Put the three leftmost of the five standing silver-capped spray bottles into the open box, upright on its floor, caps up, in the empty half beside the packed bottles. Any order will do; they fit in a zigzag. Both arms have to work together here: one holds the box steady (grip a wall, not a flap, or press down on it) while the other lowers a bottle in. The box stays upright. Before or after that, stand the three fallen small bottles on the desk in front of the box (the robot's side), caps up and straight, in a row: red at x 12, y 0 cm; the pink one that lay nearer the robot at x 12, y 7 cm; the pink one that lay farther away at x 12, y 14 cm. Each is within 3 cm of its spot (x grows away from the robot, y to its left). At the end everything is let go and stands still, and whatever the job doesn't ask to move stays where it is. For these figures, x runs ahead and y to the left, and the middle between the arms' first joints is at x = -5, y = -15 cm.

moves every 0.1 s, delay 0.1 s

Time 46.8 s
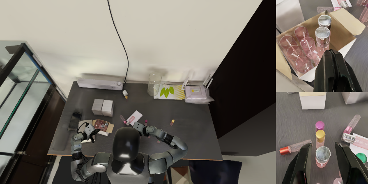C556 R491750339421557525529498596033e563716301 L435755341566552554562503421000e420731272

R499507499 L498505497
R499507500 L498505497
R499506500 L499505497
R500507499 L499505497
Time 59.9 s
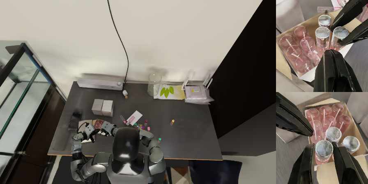C556 R441754344427557537545499589022e518724317 L435756341566552554562503421000e420731272

L499505497
L498505497
L498505497
L499505497
L499505497
R500500500500500500514 L499505497
R500500500500500500507 L498505497
L499505497
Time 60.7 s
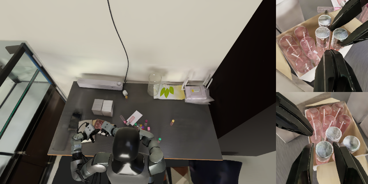C556 R441754344427557537545499589031e518724317 L435756341566552554562503421000e420731272

L499505497
L499505497
L499505497
L498505497
R500495500 L498505497
R500489500 L499505497
R500483500 L499505497
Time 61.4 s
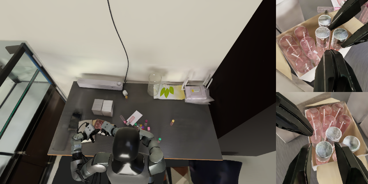C556 R441753344427557537545498589029e518723317 L435756341566552554562503421000e420731272

R500479500 L499505497
R501485500 L498505497
R501492501 L498505497
R500496501 L499505497
